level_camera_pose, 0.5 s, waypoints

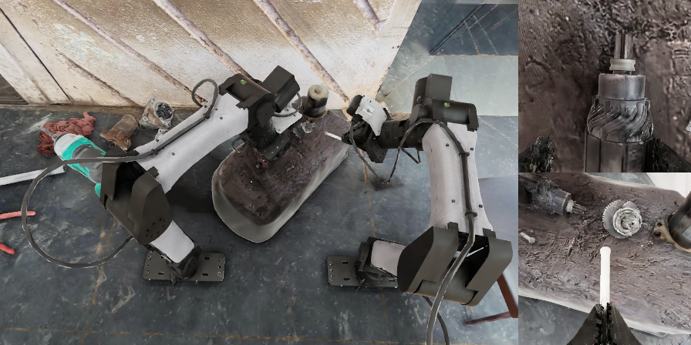R 196 608 410, -65 67 37, 46 -4 89, 5. L 19 656 411, 17 97 19, 70 2 -71, 59. Camera 842, -1 88 47, 100 1 0
R549652353435567537546496589005 L505664353517597519570502429059

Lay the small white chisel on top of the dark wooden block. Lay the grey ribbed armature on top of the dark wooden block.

R537655345437567538549498587000 L495654350523597513565494424000
